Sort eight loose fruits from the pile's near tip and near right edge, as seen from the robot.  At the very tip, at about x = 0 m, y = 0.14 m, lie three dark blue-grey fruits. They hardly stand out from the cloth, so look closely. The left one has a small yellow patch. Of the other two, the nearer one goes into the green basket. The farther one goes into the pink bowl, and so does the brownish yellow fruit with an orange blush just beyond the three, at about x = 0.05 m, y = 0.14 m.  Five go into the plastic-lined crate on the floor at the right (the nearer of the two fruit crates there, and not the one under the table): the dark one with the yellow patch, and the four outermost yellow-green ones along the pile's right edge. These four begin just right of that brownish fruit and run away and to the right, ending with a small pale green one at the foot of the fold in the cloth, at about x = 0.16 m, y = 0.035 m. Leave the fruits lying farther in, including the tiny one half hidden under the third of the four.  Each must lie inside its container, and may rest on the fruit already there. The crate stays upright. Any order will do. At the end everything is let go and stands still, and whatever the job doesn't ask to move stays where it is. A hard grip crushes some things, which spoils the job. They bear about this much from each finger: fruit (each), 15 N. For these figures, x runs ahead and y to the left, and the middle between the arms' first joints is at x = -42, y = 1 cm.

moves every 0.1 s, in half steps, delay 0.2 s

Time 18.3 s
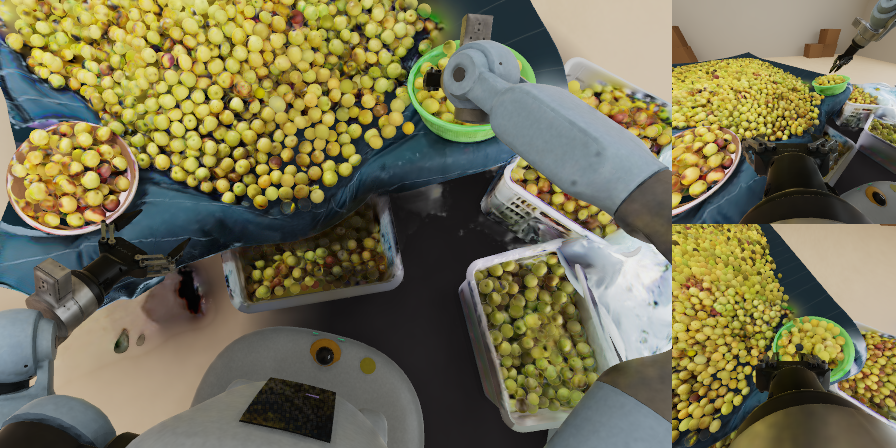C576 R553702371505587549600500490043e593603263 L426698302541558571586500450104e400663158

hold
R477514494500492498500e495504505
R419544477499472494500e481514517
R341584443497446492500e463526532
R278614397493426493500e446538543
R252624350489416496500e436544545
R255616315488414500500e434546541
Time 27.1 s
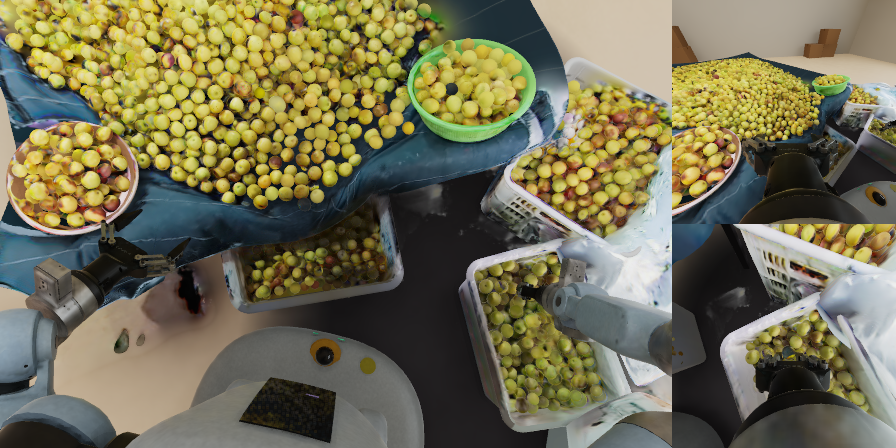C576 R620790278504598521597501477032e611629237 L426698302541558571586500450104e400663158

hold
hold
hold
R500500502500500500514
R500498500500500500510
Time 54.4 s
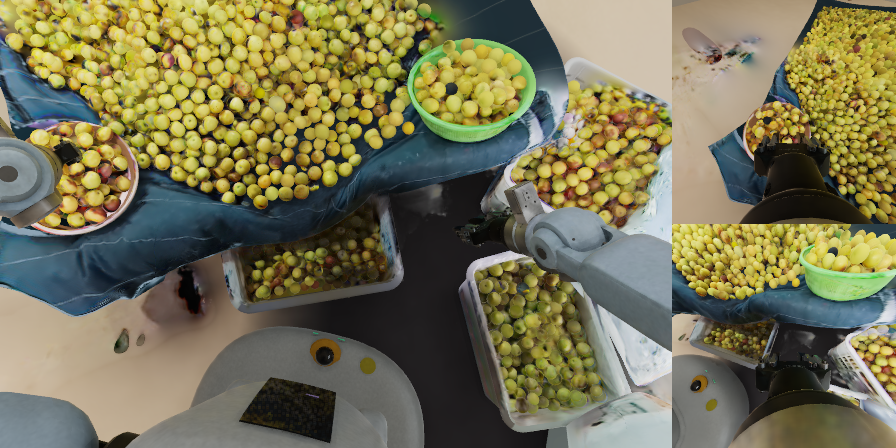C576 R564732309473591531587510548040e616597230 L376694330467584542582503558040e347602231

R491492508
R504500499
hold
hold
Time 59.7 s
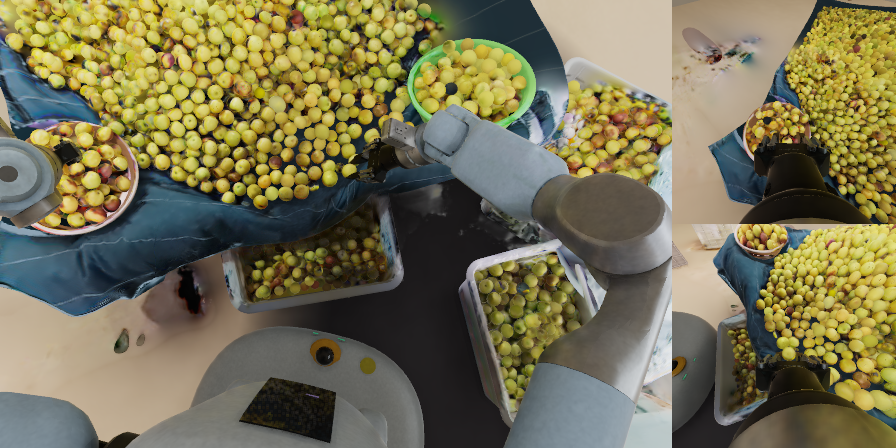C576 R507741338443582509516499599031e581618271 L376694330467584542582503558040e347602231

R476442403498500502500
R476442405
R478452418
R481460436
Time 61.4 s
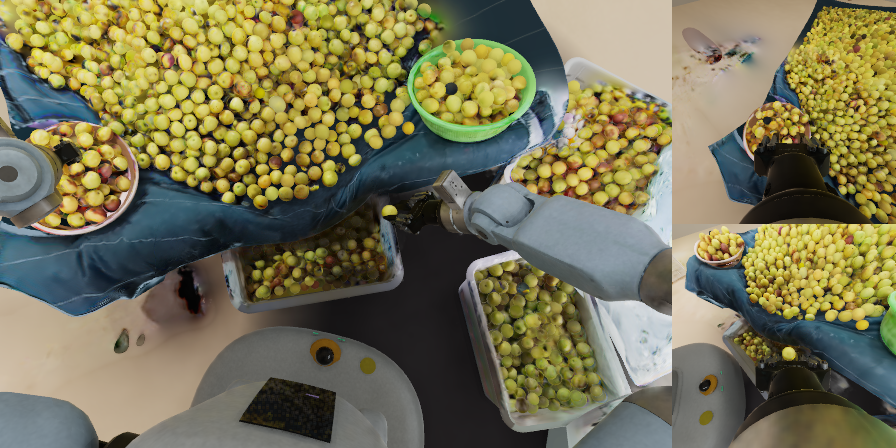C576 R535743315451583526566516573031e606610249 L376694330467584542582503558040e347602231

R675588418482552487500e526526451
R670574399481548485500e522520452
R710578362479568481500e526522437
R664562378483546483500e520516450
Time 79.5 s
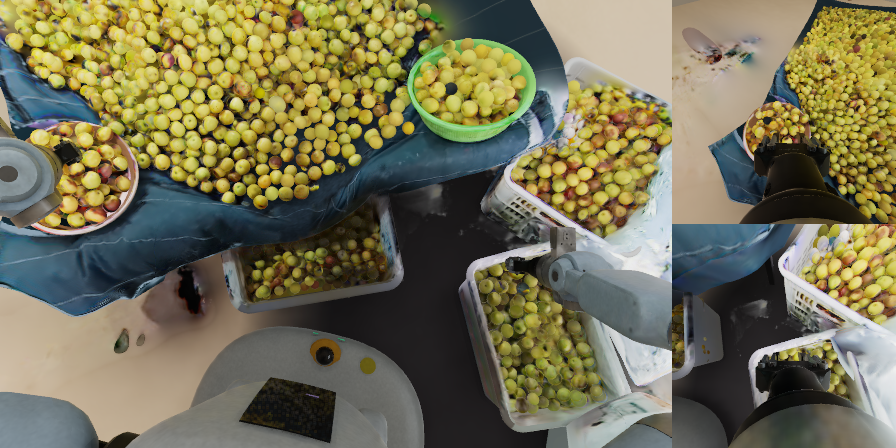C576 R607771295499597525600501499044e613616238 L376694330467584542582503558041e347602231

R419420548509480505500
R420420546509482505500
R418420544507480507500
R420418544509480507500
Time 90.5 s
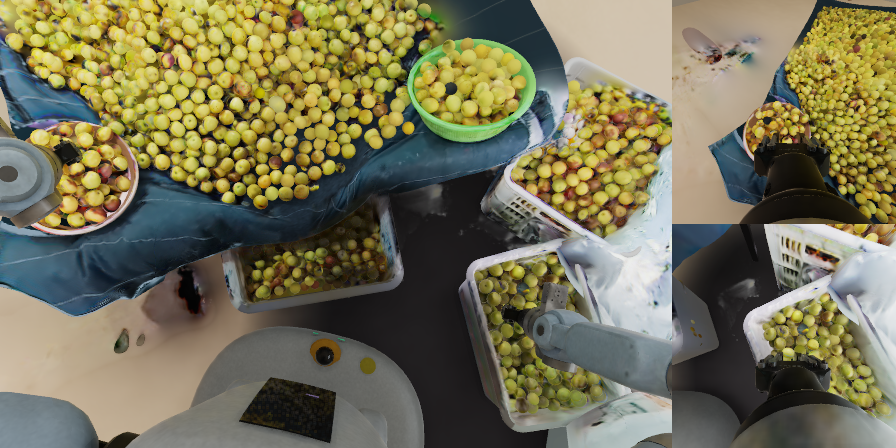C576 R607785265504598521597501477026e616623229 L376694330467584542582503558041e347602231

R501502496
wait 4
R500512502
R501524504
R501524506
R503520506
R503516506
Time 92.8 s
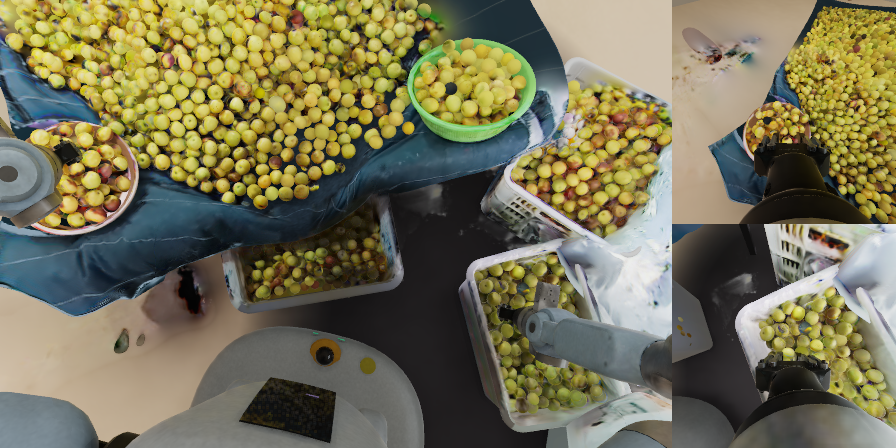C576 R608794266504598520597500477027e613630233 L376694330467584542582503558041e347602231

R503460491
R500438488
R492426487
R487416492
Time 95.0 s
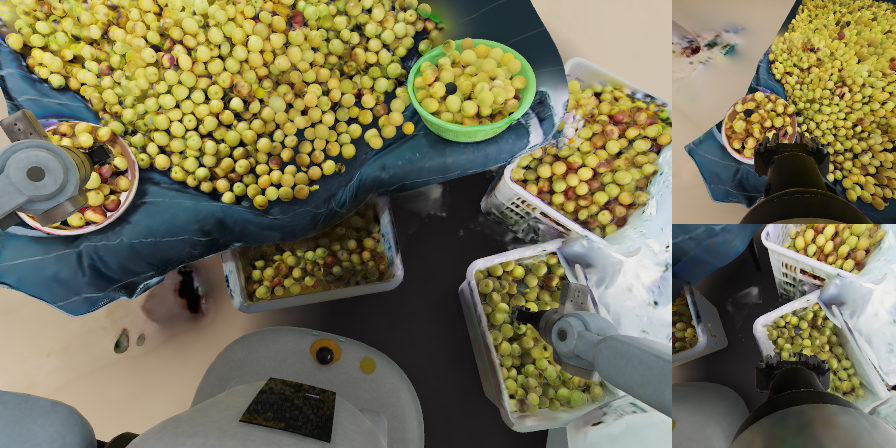C576 R607766263505598521597500477034e621609216 L392704333479588544588497548041e349610238

L689576514493546481500e541548601
L697568504493550485500e555538611
L697560490494554489500e568524617
L684552482495556493500e578506615
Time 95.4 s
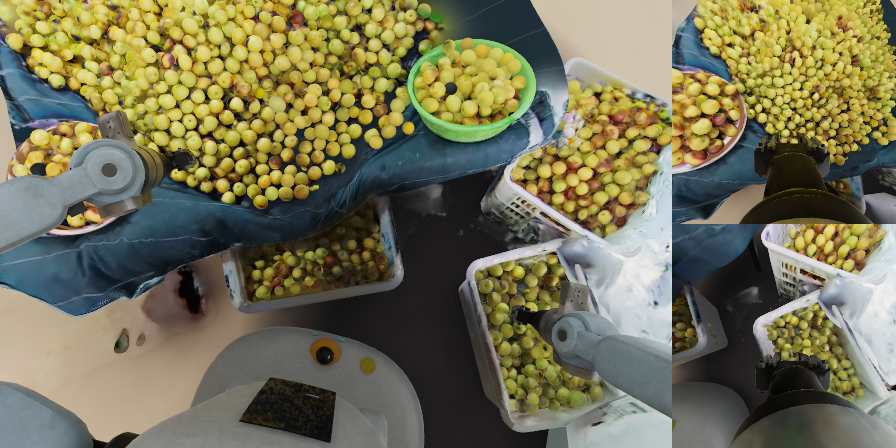C576 R607766263505598521597500477034e621609216 L429720337506591541597485519041e356619257

L660548474496556499500e587490611
L631542470497556507500e594474606
L600538469498556512500e598460593
L569532478500552514500e598448579
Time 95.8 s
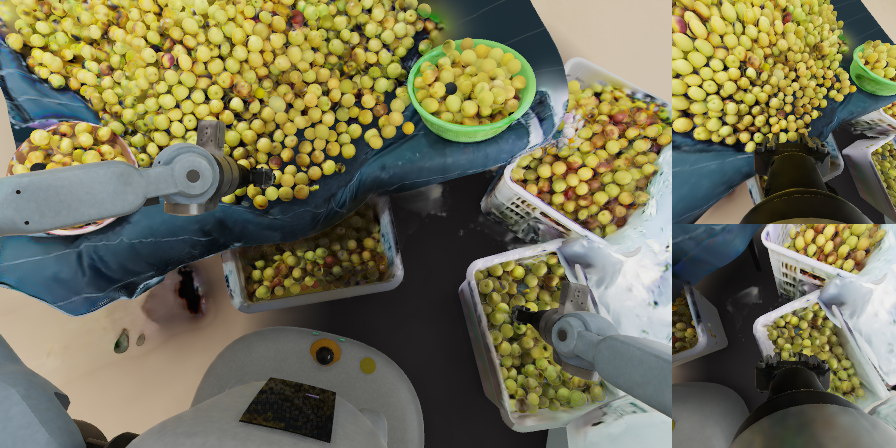C576 R607766263505598521597500477034e621609216 L471731331527592529595481474041e374619282

L539528490503544518500e594442566
L514522500505538519500e587442550
L499516506505534519500e577444538
L486510512505526519500e563452526
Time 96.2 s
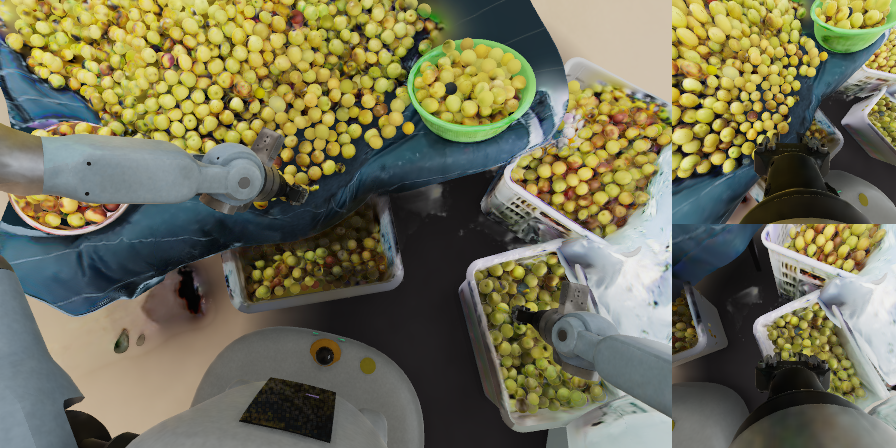C576 R607766263505598521597500477034e621609216 L482737326526594521584489446041e391611296

L486504516504518513500e547464517
L490502512501510508500e528478508
L493502507e511492502
hold
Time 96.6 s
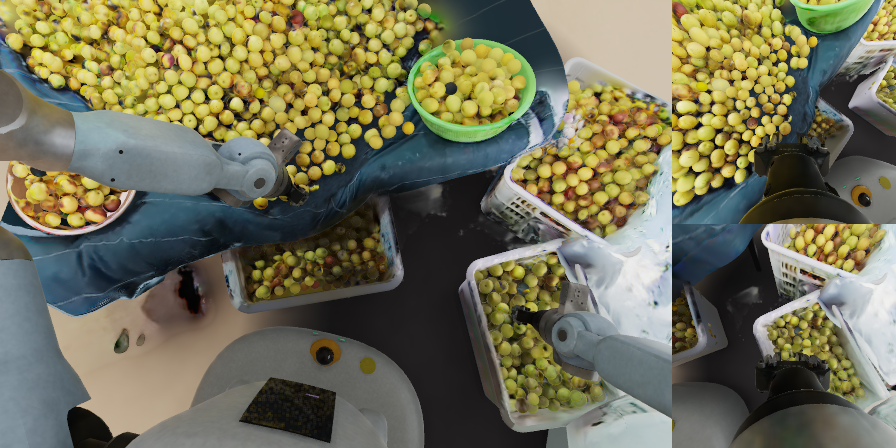C576 R607766263505598521597500477034e621609216 L481739328519596519574499433041e403602301

hold
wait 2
L500518502
L501534504
L500530502
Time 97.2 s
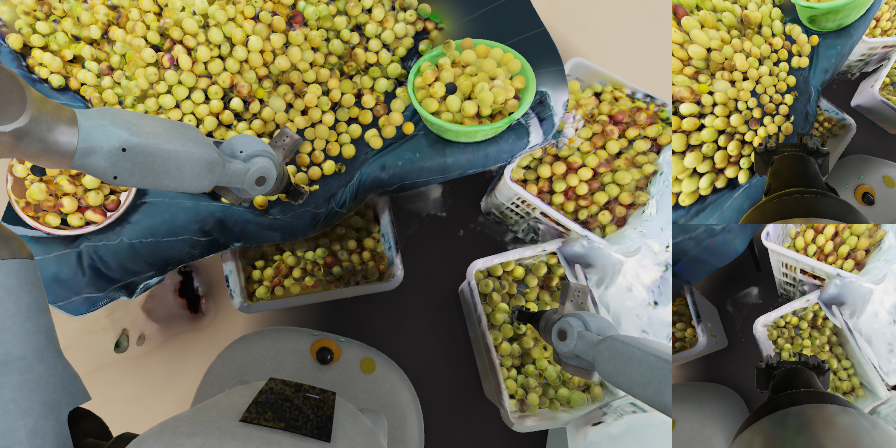C576 R607766263505598521597500477034e621609216 L480739329518596519573500432041e404602301

L501524504
L505522505
L503520504
L503516504
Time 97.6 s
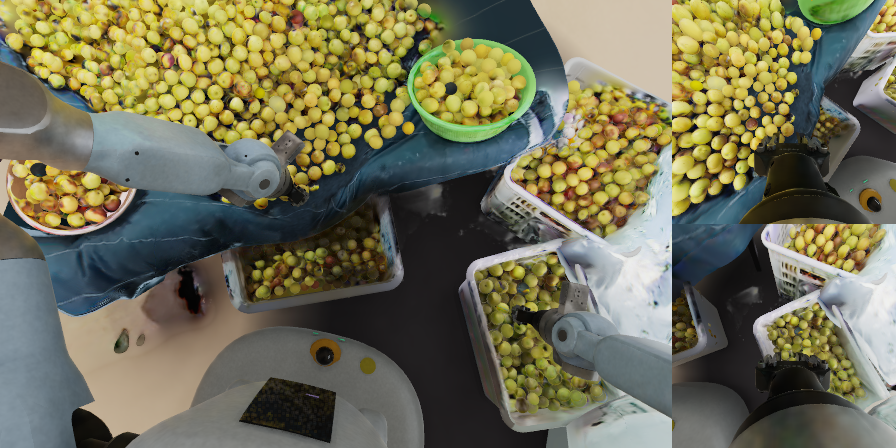C576 R607766263505598521597500477034e621609216 L481745329518597519573500432041e407605303

L503514504
L503514504
L503512504
L503512504
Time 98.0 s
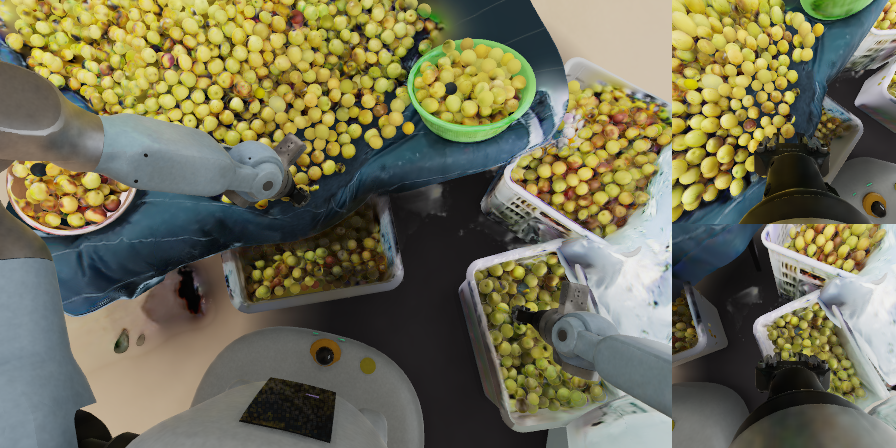C576 R607766263505598521597500477034e621609216 L481748330518597519573500432041e408608303

L502508502
L502504502
hold
hold
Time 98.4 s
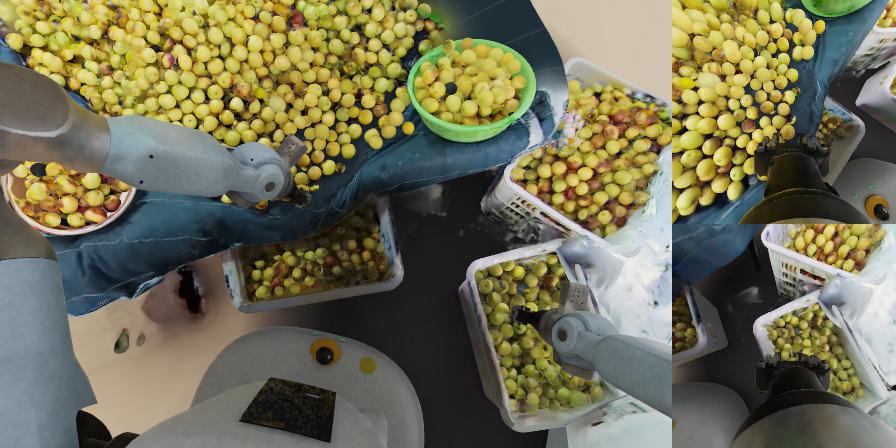C576 R607766263505598521597500477034e621609216 L481750330517597519573500432041e409609303

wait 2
L500500500502502500495
L500500500500502500495
L497502496500500500492
L498500500500500502492
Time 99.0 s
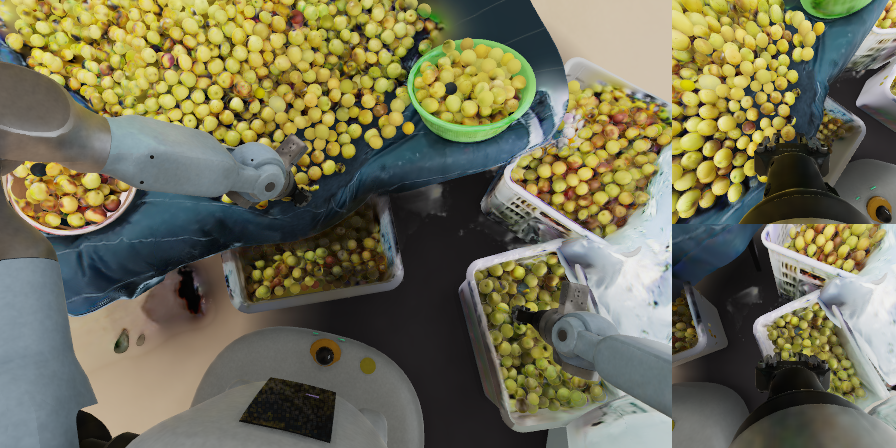C576 R607766263505598521597500477034e621609216 L482750330518596520573500432038e409609304

L498500498500500502492
L500500500500500500492
L500500500500500500495
L500500500500500500495
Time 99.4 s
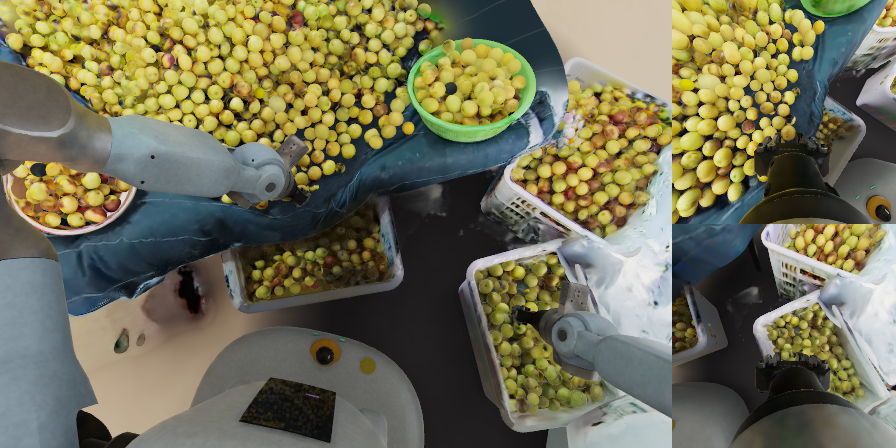C576 R607766263505598521597500477034e621609216 L482750330517597520573501432033e409609304

L492476491500500500506
L487450484
L470446491504490499500
L457456499506478499500
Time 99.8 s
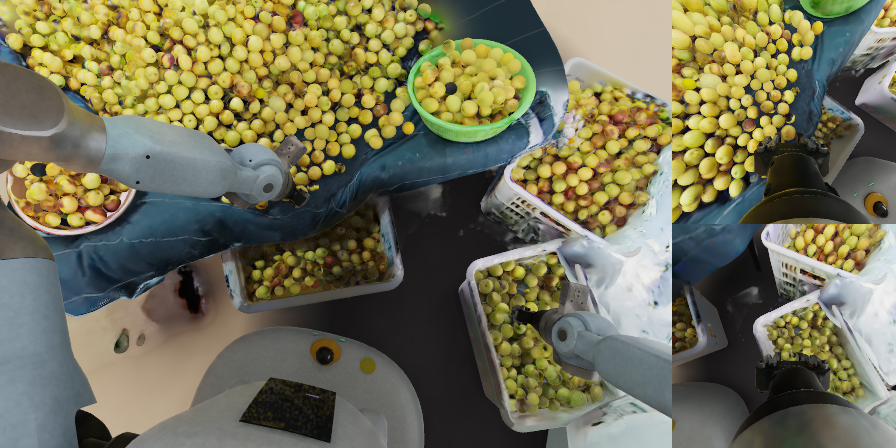C576 R607766263505598521597500477034e621609216 L480746329517597519573501432033e406607302

L429454502506470499500
L414442506508468497500
L404436506508466497500
L405436503508466499500
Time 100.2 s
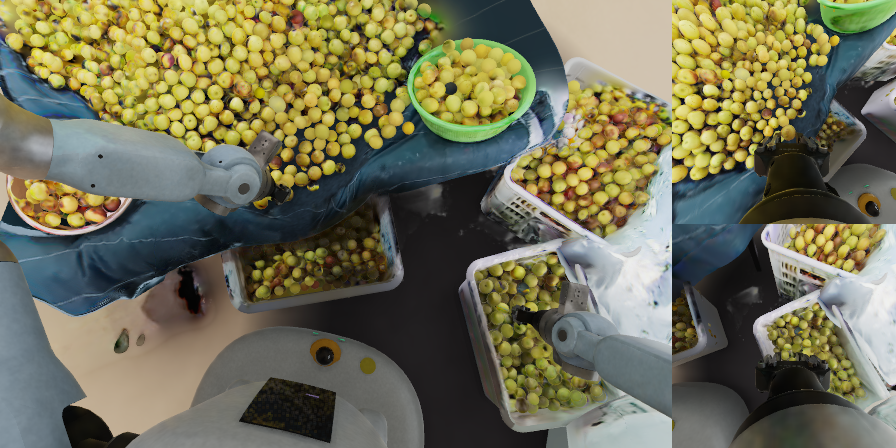C576 R607766263505598521597500477034e621609216 L469737329514595526584503445033e395601297

L408436505510466498500
L408436507510466496500
L406436505508466497500
L406436507510466498500
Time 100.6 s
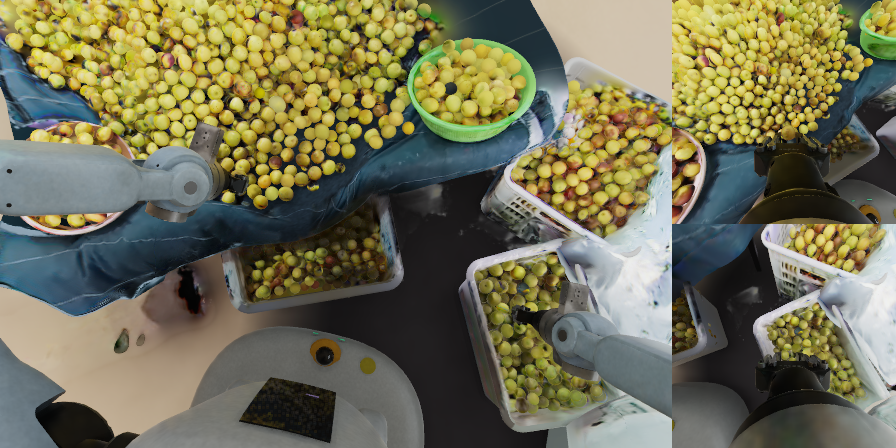C576 R607766263505598521597500477034e621609216 L448724331507593535595504469033e376596283

L408436509510466498500
L408436507510464496500
L406434509510464496500
L408436509510466496500
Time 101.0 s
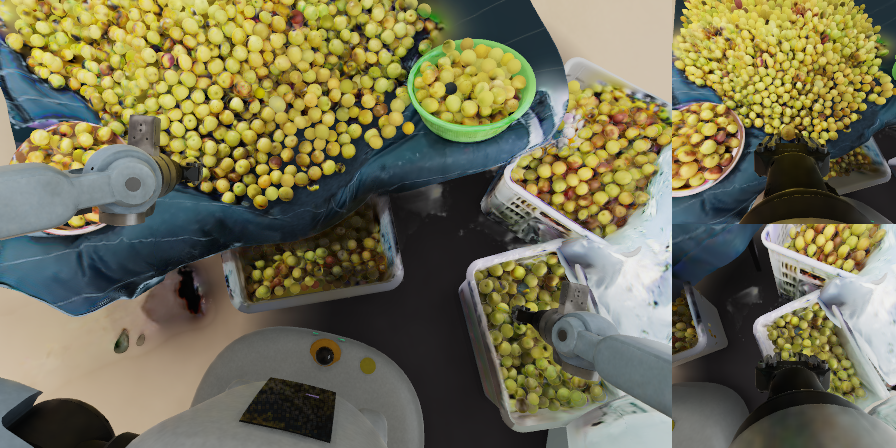C576 R607766263505598521597500477034e621609216 L424710333497590543600504498033e359598261

L411438511510466496500
L413438510510464496500
L425450512510468498500
L433464513510474498500
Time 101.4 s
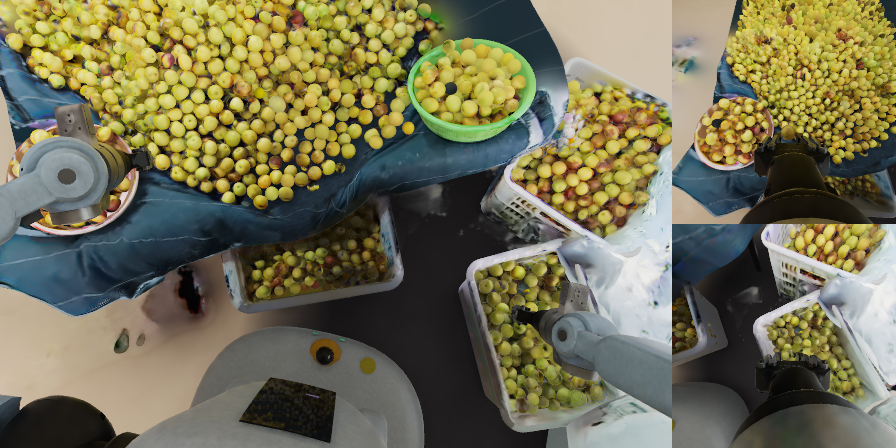C576 R607766263505598521597500477034e621609216 L404698333486588545597503524033e350608242

L459480507506484499500
L455494507502494500500
L438502508
L423508511
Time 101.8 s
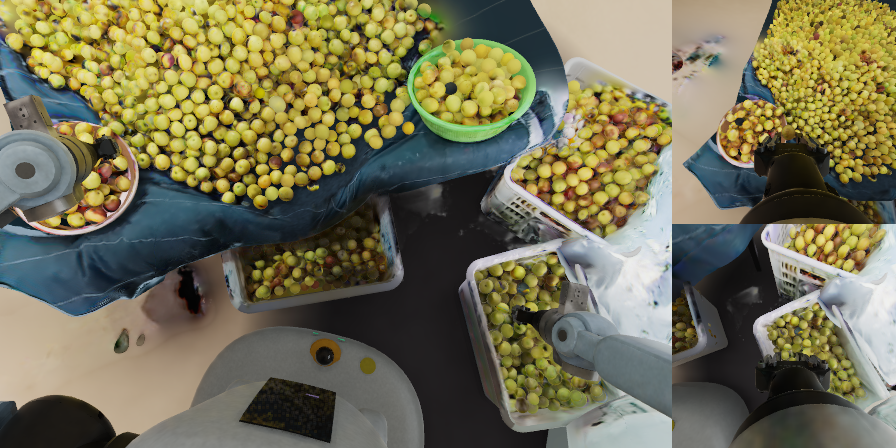C576 R607766263505598521597500477034e621609216 L394694334482587546594501535033e348616233

L451504508
L452512506
L446520507
L442524504
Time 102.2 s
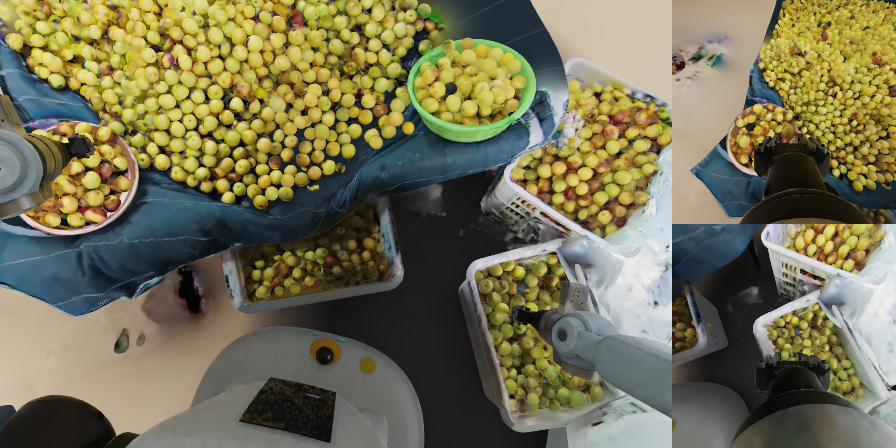C576 R607766263505598521597500477034e621609216 L383696336482587547594501535033e347623225

L452518504e499494482
L468510503e496484490
L472508501
L476506504
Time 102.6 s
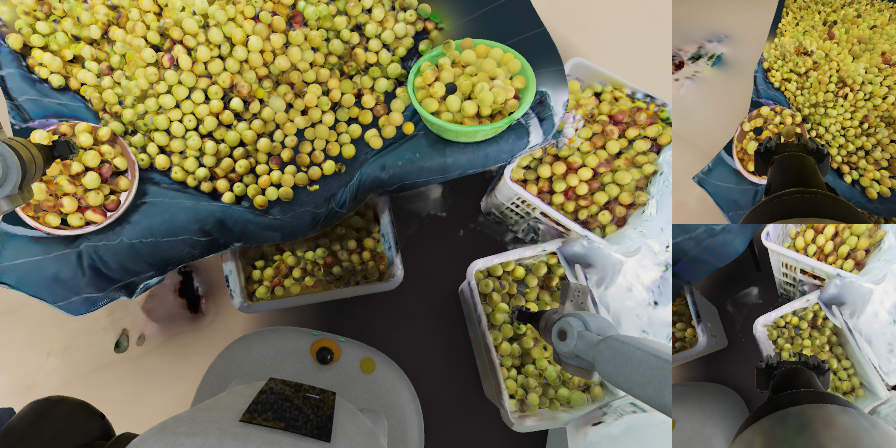C576 R607766263505598521597500477034e621609216 L374700336482587547593500536033e347625221

L476506504
L480506503
L482504501e497482496
L484504501e498478498
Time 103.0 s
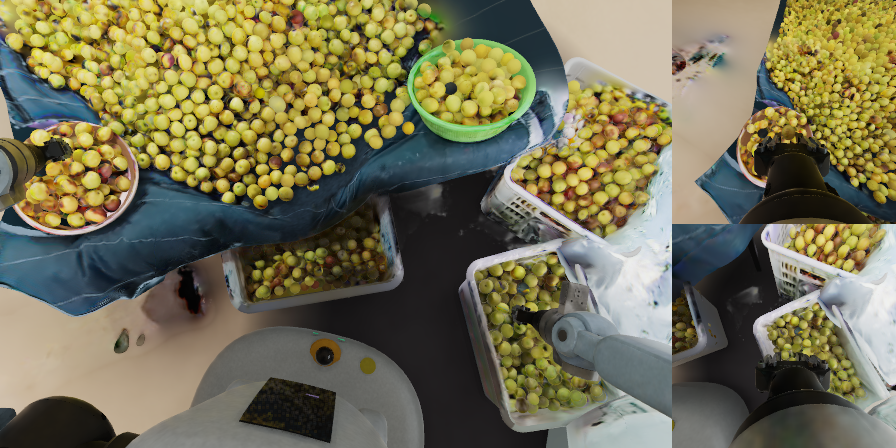C576 R607766263505598521597500477034e621609216 L370701337482587547593501536033e347624220

L484504503
L486504502
L488500504
L492500501
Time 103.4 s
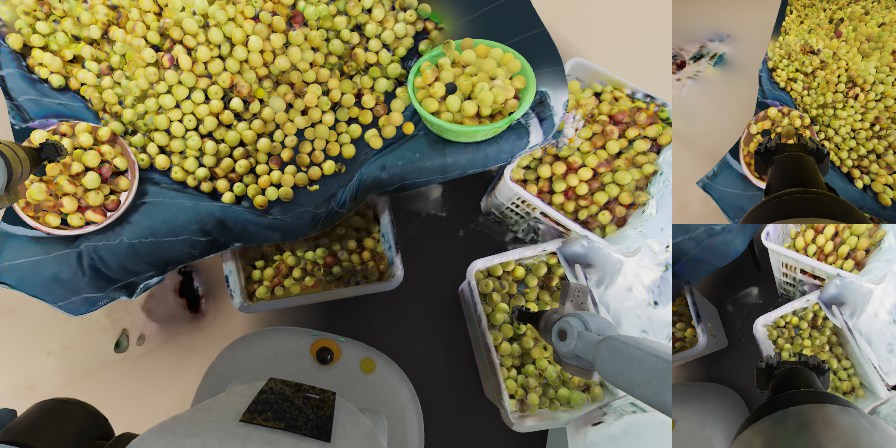C576 R607766263505598521597500477034e621609216 L367703337482587547593501536033e347622219

L494498501
Le498490500
L498498502e498490502
hold
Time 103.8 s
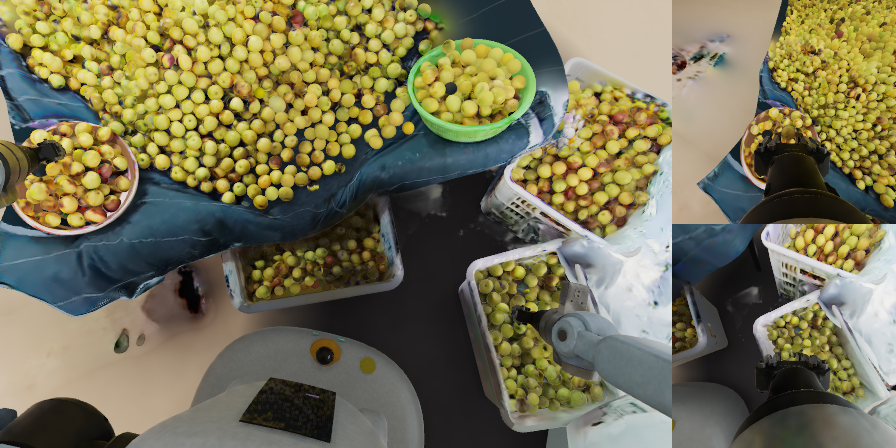C576 R607766263505598521597500477034e621609216 L366703337482587547593501536033e347621219

hold
hold
hold
hold
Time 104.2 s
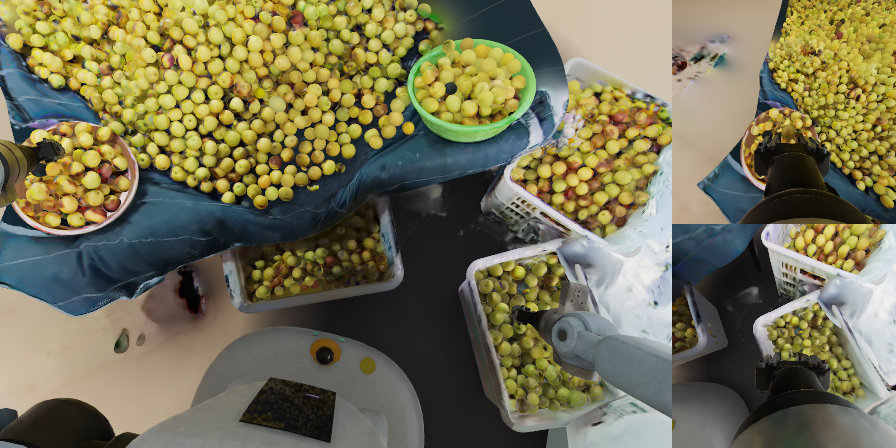C576 R607766263505598521597500477034e621609216 L366703337481586547593501536033e347621219

hold
hold
L495516509
L492530515
L489534510
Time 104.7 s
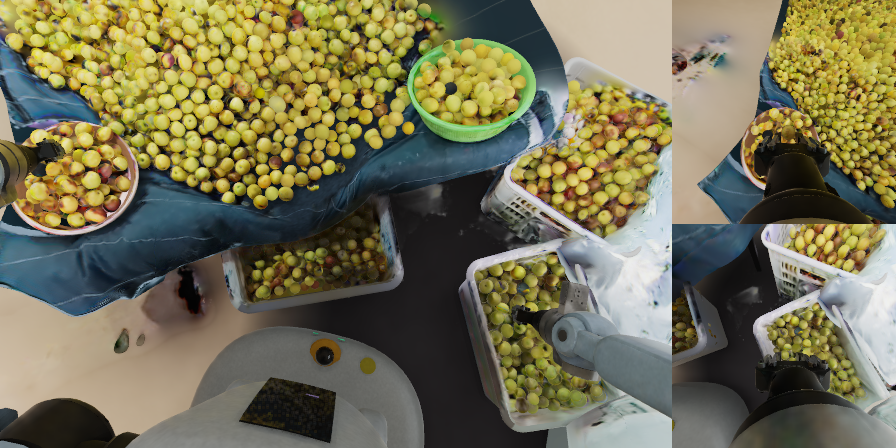C576 R607766263505598521597500477034e621609216 L366703338482586547593500536033e347620220

L489528508
L493522507
L493520505
L494516503
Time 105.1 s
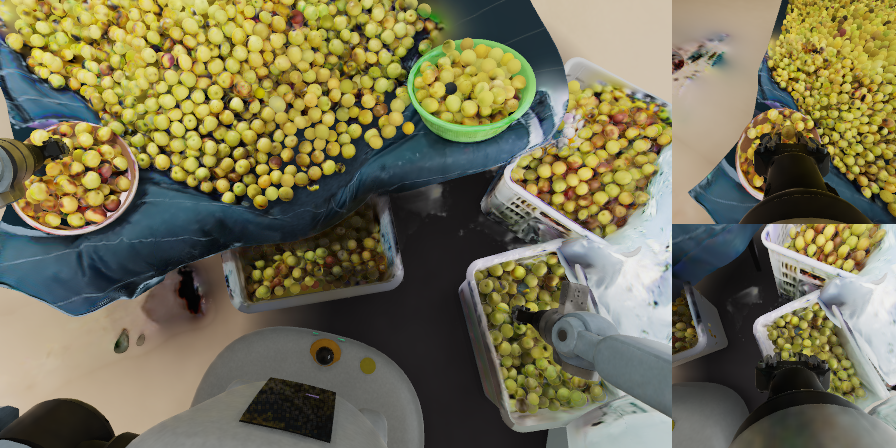C576 R607766263505598521597500477034e621609216 L364709340482586547593500536033e347618224

L494514503
L496514503
L496514503
L496512503
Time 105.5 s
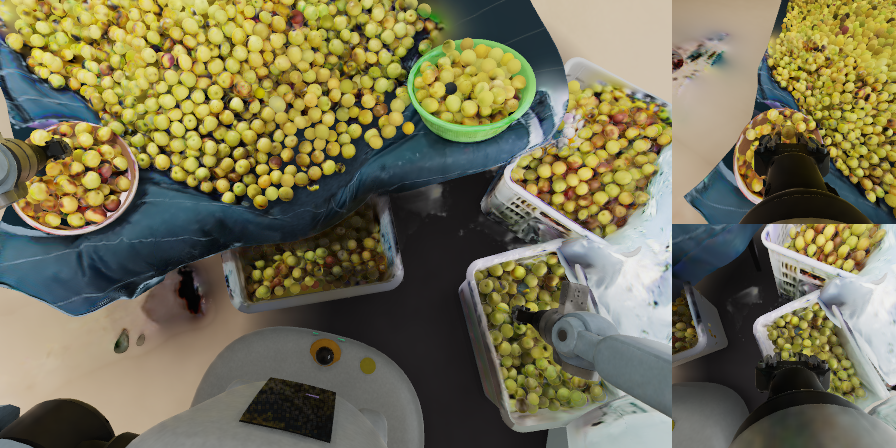C576 R607766263505598521597500477034e621609216 L364711342482586547593500536033e347617226

L498506502
L498504498
hold
Le500490502
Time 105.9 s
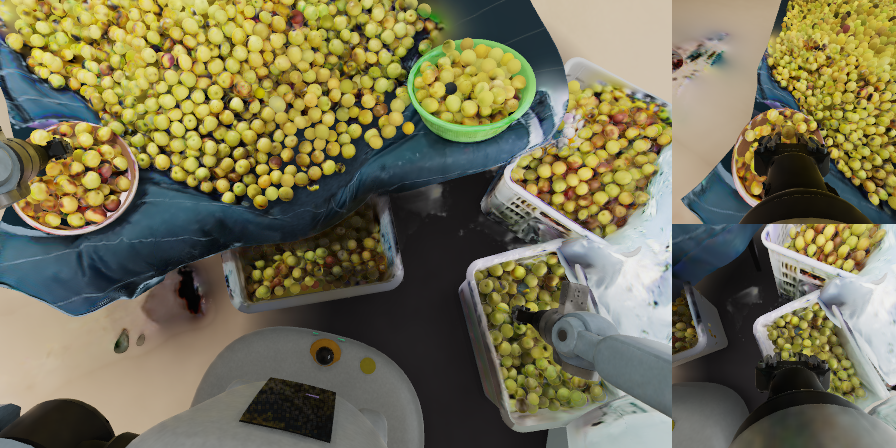C576 R607766263505598521597500477034e621609216 L363713342481586547593500536033e347616228

Le500490502
hold
hold
hold
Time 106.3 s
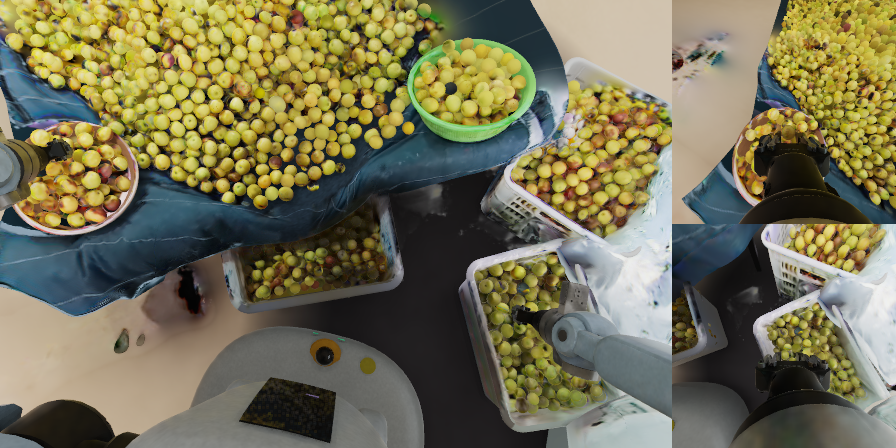C576 R607766263505598521597500477034e621609216 L363713342481586547593501536033e347615228

hold
L500498502502500500514
L502498502502500500509
L505482491500500500505
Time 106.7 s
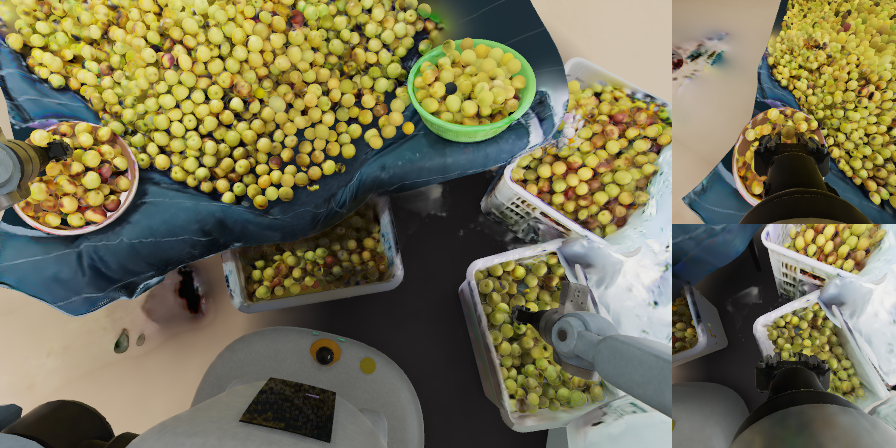C576 R607766263505598521597500477034e621609216 L363713342481586547593500536036e347615227

L507466481
L511444480
L513430482
L512416488
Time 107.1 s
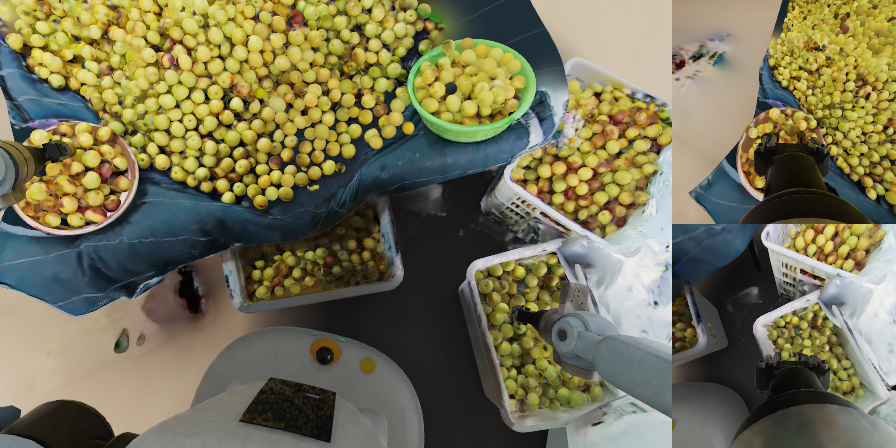C576 R607766263505598521597500477034e621609216 L363709339481587546593501536042e347617224

L510410488
L509426492e501494482
L506442497e498486490
L501474494
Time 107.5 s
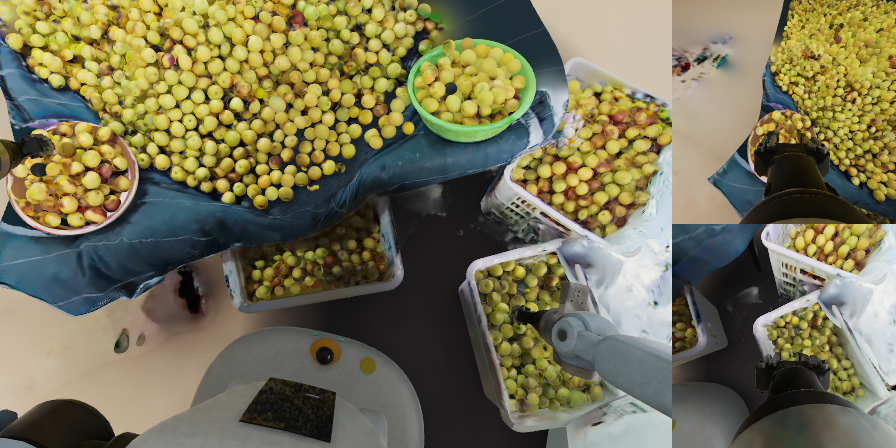C576 R607766263505598521597500477034e621609216 L365693336482587546593500536042e347620217

L500492500
hold
hold
hold
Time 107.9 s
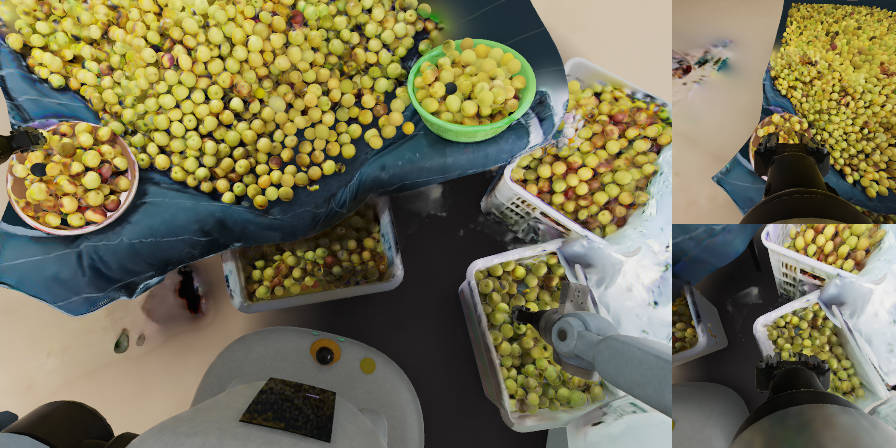C576 R607766263505598521597500477034e621609216 L366688335482586547593500536042e347619215

hold
hold
hold
hold
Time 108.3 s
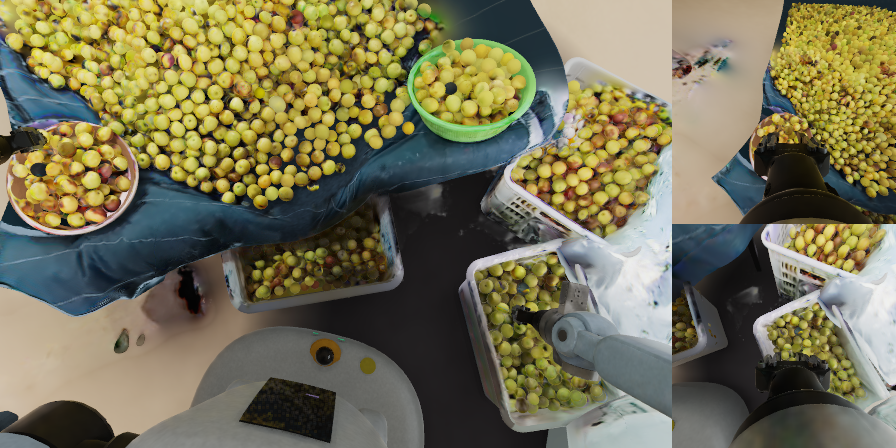C576 R607766263505598521597500477034e621609216 L366688335482586547593500536042e347619215

hold
hold
hold
hold
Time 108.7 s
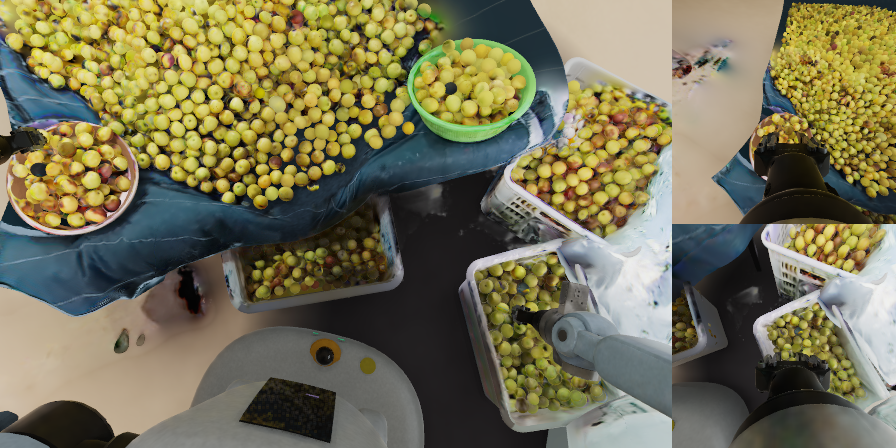C576 R607766263505598521597500477034e621609216 L366688335482586547593500536042e347619215

hold
hold
hold
hold
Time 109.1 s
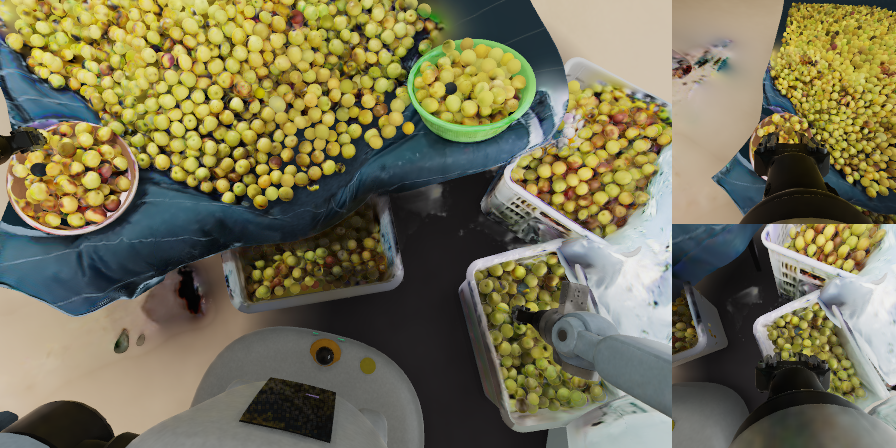C576 R607766263505598521597500477034e621609216 L366688335482586547593500536042e347619215

done
